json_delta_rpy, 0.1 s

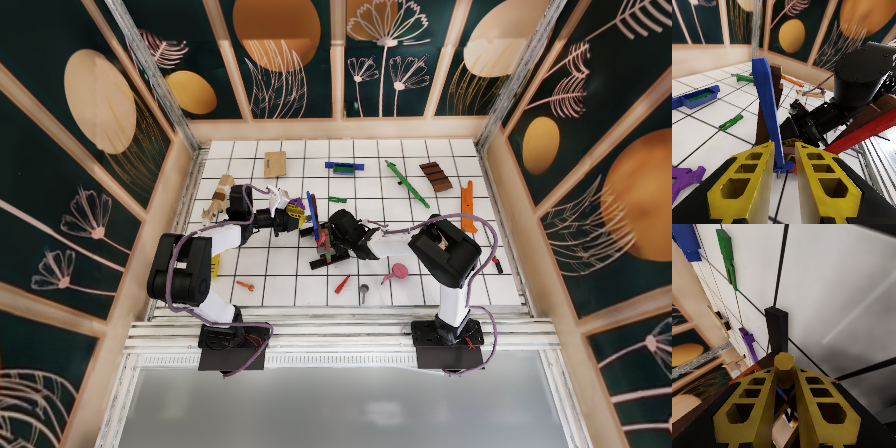R 320 30 40, 56 45 -70, -69 -22 -69, 16. L 318 112 152, 23 -94 -24, -92 -29 25, 17. Camera -182 3 951, 51 1 -86, -1 -100 -1

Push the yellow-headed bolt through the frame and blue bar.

{"right": {"grip": 0.32}, "left": {"position": {"x": -1.7, "y": 8.6, "z": -4.1}, "rotation": {"roll": 1.5, "pitch": 1.8, "yaw": 0.8}, "grip": 0.18}}
